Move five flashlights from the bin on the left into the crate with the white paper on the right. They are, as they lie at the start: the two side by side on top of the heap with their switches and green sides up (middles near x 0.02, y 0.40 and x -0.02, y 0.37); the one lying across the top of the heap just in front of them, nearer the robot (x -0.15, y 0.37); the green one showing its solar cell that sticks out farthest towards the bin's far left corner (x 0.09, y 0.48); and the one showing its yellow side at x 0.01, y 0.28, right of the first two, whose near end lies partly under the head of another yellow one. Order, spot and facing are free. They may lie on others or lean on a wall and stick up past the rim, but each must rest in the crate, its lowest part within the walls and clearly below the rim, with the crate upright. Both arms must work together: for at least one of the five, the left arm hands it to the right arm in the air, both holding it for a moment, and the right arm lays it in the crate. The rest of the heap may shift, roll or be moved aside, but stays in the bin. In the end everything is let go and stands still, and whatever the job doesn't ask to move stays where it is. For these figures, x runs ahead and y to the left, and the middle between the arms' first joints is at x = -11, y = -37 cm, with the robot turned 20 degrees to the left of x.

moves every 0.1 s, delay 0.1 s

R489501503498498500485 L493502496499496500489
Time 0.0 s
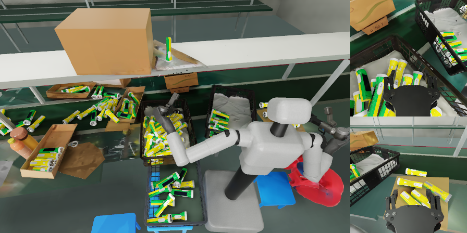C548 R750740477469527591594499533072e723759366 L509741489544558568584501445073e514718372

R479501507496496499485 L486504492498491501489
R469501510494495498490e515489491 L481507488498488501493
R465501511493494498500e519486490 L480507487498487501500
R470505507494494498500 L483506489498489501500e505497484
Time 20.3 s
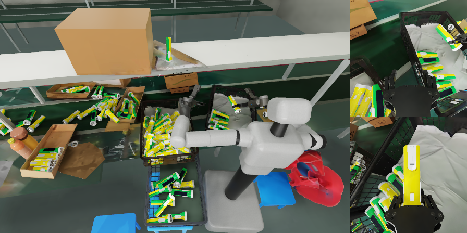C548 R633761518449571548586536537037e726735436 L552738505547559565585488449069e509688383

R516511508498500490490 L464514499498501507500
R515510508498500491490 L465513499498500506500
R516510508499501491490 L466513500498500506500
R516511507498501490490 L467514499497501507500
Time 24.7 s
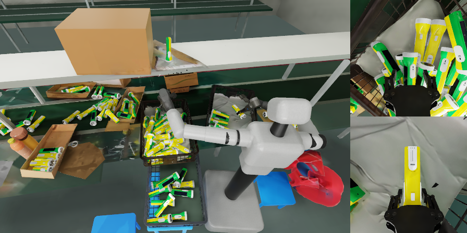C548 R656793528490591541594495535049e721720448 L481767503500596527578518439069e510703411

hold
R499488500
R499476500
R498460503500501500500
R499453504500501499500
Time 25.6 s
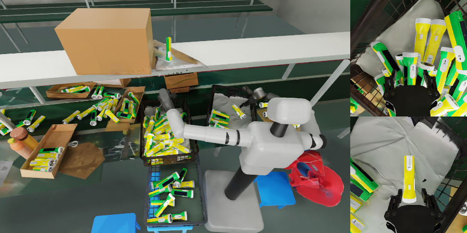C548 R658768528489590541593496536049e726710448 L481767503500596527578518439069e510703411

R524467493508495514500e548490469
R524471492508494513500
R523476490508495514500
R523477490508495515500
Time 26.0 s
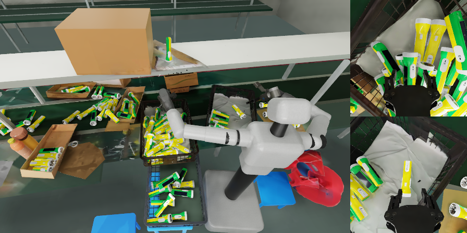C548 R667755526468581550590509543049e743707436 L481767503500596527578518439069e510703411

R523478490508495514500
R524477491508495514500
R514487494504497508500
R506498499
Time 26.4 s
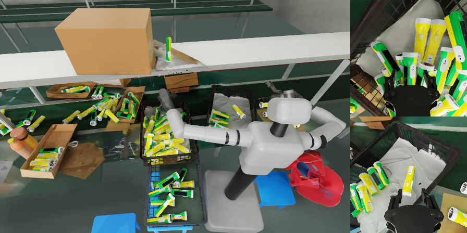C548 R676746522450567555583520551049e755707422 L481767503500596527578518439069e510703411

R498500499
hold
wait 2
L503508505
L506515511501501502500
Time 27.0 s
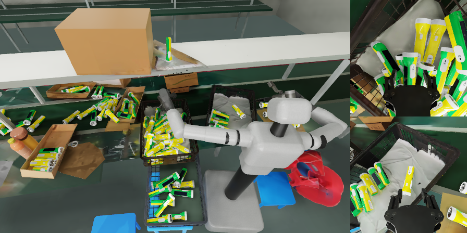C548 R676745522450567555583521551049e755707420 L481768504500596528578518440069e511704411

L508523513
L508524510501500502500
L506521507
L502518502
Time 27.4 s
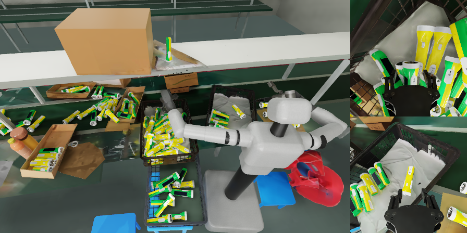C548 R676745522449567555583521551049e755707420 L484775509497595530577521440069e512706413

L499516501
L497515499
L498510498
L498508498
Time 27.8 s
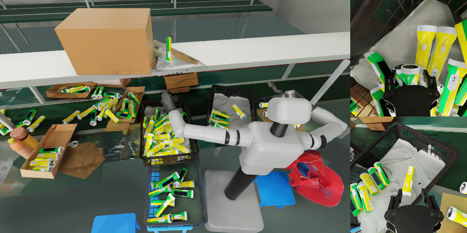C548 R676745522449567555583521551049e755707420 L484780510497595530577521440069e512708415

L498508499
L498508499
L498508499
L498507499e500497501
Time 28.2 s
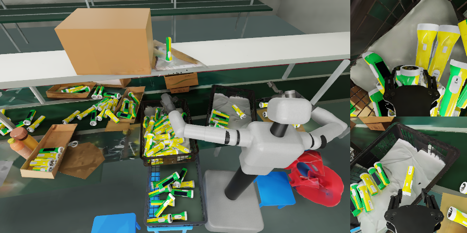C548 R676745522449567555583521551049e755707420 L484783510497595530577521440069e513708415

L499507498e500496501
L496504498
L495501498
L497500499
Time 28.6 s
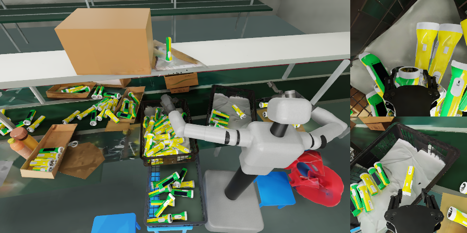C548 R676745522449567555583521551049e755707420 L484785510497595530577521439069e513708416

hold
hold
L499500499500500501460
L499500499500500501460
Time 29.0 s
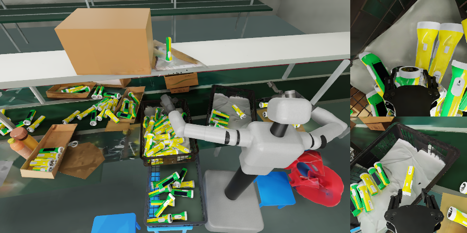C548 R676745522449567555583521551049e755707420 L484785510497595530577521439064e513708416

L499500499500500501460
L498500499500500500460
L499500499500500500460
L499500499500500500460
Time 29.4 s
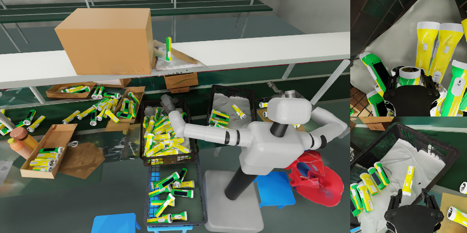C548 R676745522449567555583521551049e755707420 L484785510497595530576521439051e513708416

L504490501
L508481502
L515468506
L518460507502501500490
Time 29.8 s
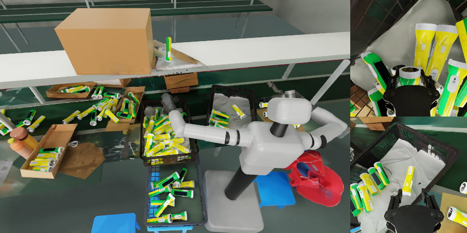C548 R676745522449567555583521551049e755707420 L485781509497596529577521439051e512706415

L519455509503501500490
L518456509
L512472508
L505488505
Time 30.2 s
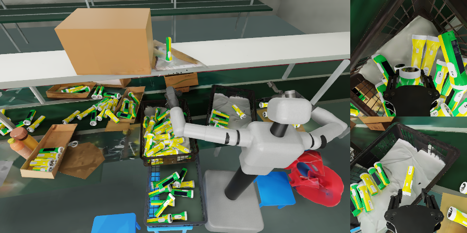C548 R676745522449567555583521551049e755707420 L492766511496595530577522439051e511703413

L501497502
L501498502
L501498502
L501498501
L501499501
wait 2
L513494502502500497490
L525489503504500495490
L529487501505500494490
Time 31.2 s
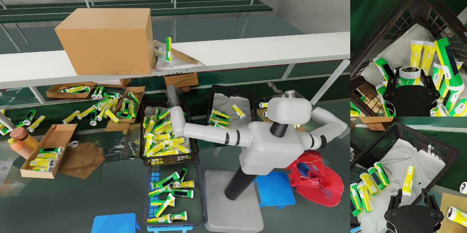C548 R676745522449567555583521551049e755707420 L496762513500594533577521440051e511702412

L530488500505500494490
L528489500504499495490
L530488500504500494490
L531487500504500494490
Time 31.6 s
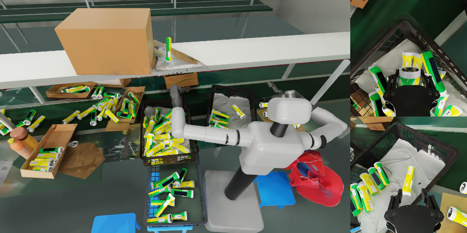C548 R676745522449567555583521551049e755707420 L510757514509591540579518442051e510701408

L528488500504499495490
L530489500504500495490
L531489500504500494490
L529489500504500495490
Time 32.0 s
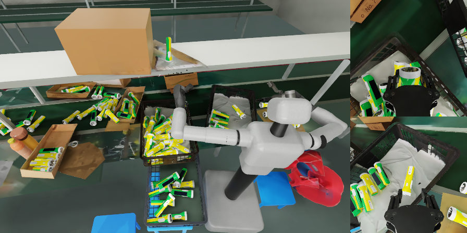C548 R676745522449567555583521551049e755707420 L523751514517587546581514443051e509700405

L529489500503500495490
L532489500503500494490
L530490500503500495490
L530491500503500495490
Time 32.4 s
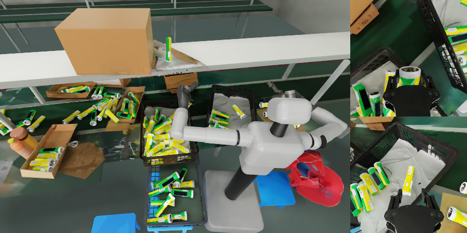C548 R676745522449567555583521551049e755707420 L536746515524583550582510444051e509699403

L532490501503499495490
L531491500503500495490
L532492500503500495490
L533493501502500495490
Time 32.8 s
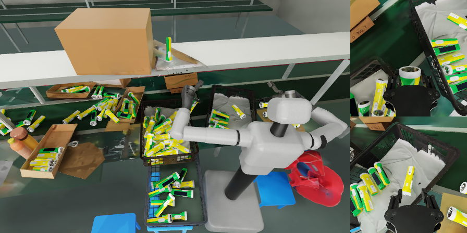C548 R676745522449567555583521551049e755707420 L549741516531578555584505446051e508699403

L533494501502500495490
L535495501502500494490
L536496501501500495490
L535497501501500495490
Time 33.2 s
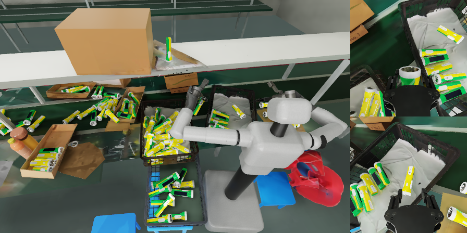C548 R676745522449567555583521551049e755707420 L562738516536573557585500447051e509700405

L536498501500500495490
L536499502500499496490
L536500501499500496490e504502516
L536502500498500497490e505501518
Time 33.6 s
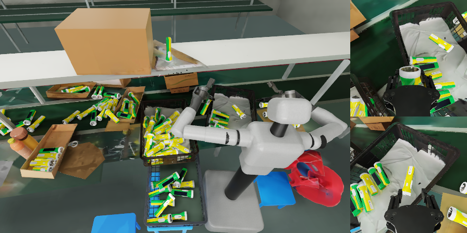C548 R676745522449567555583521551049e755707420 L577737517540571558585494448051e511703411

L535503503498500498490
L537504502498501498490
L535508501497500499490
L536510501497500499490
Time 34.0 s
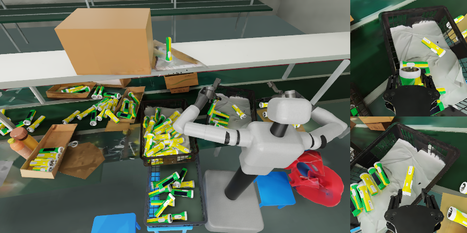C548 R676745522449567555583521551049e755707420 L590738518542571557586490450051e514705419

L535511501497501499490
L533514502497501500490
L532516503496500500490e515501525
L532516501496500500490e515499524
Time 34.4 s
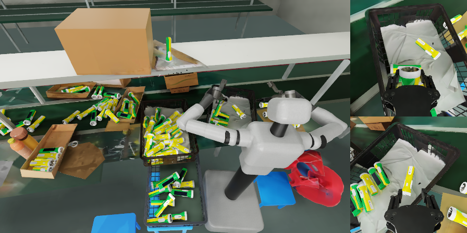C548 R676745522449567555583521551049e755707420 L604743519542573553586487450051e519709429

L529517502496500502490
L531521502495500502490
L530520502496500501490
L528521502496499501490
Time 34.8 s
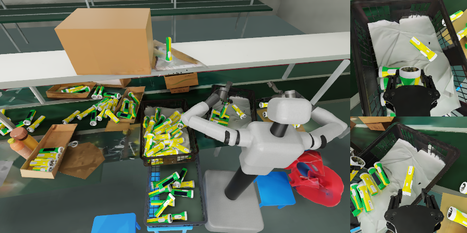C548 R676745522449567555583521551049e755707420 L616750520541577549586486451051e527710439

L528524501495499502490
L527525500495499502490
L526527500495499502490
L525529500494498503490e525504518
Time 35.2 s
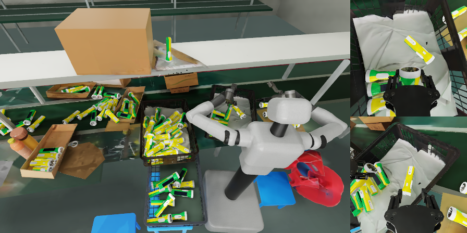C548 R676745522449567555583521551049e755707420 L627758521538581546587485454051e536713446

L524529499494498503490e525503517
L521528501495498504490
L519531501494497504490
L519531499494497503490
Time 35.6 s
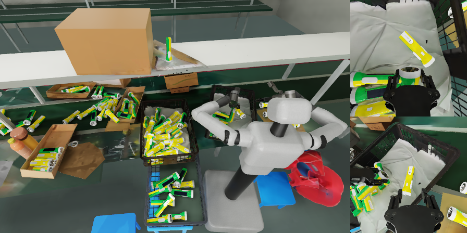C548 R676745522449567555583521551049e755707420 L636769521533585540590486458051e546716452

L514533499495498503490
L509532499497499502490
L506528498497499502490
L504522497497499502490
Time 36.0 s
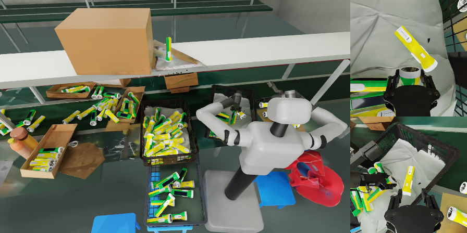C548 R676745522449567555583521551049e755707420 L641780521529588537591486461051e554719455

L503518498
L500516499
L500515498
L500512498
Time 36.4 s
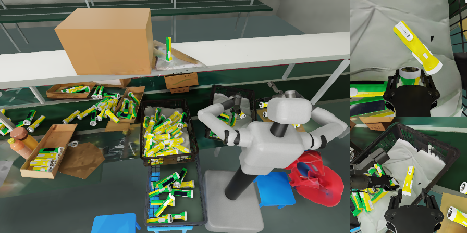C548 R676745522449567555583521551049e755707420 L642786521527589536592487462051e556721455

L500510498
L500509498
L501509498
L501509498
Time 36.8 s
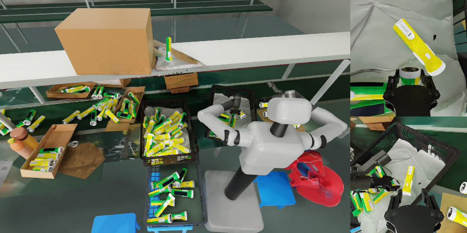C548 R676745522449567555583521551049e755707420 L642789521527589536592487462051e556722455

L500509498
L500507498
L500505498
L500504498
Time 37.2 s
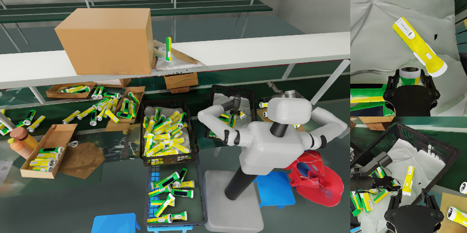C548 R676745522449567555583521551049e755707420 L642791522528589536592487462051e557723455

L500504498
L500504498
L500503498
L500502499
hold
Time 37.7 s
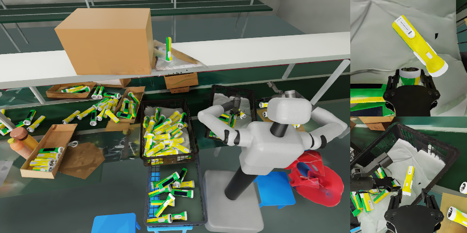C548 R676745522449567555583521551049e755707420 L642792521527590535592487462051e557723455

hold
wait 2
L500500500500500500514
L500500500500500500514
L500500500500500500512
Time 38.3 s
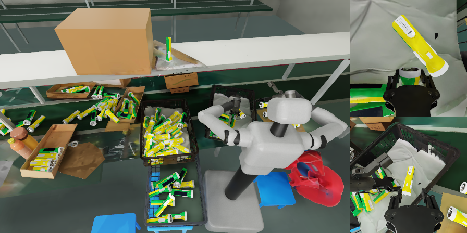C548 R676745522449567555583521551049e755707420 L642792521527590535592487462056e557723455

hold
hold
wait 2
L498487500
L497474501
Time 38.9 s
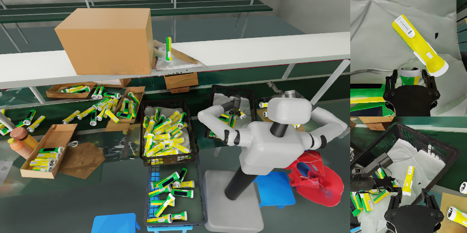C548 R676745522449567555583521551049e755707420 L642792521527590535592487462063e556723455

L488457505503501498500
L481450505505503497500
L468453503507505497500
L463458500508506497500
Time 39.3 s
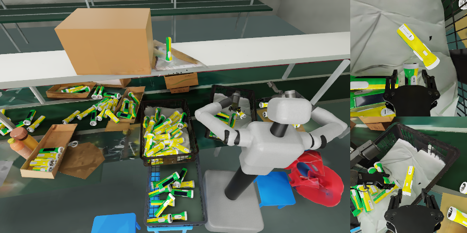C548 R676745522449567555583521551049e755707420 L637777521531588537590486458063e549718453

L460469498507504498500
L465476497506504499500
L468480497505504499500
L467481497505503499500
